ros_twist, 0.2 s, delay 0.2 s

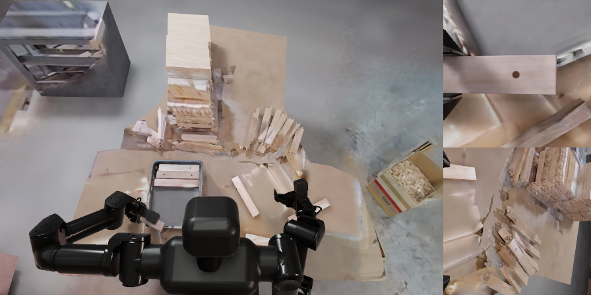R 361 -320 260, 79 25 -56, 30 -96 -1, 107. L 250 362 84, -1 0 -100, -91 41 1, 42. Camera -89 -27 1428, 48 0 -88, 2 -100 1

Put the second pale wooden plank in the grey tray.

right_twist: {linear: {x: 0.000, y: 0.000, z: 0.000}, angular: {x: 0.00, y: 0.00, z: 0.00}}
right_gripper: {position: 0.107}
left_twist: {linear: {x: 0.007, y: -0.136, z: -0.012}, angular: {x: -0.01, y: 0.01, z: 0.39}}
left_gripper: {position: 0.026}
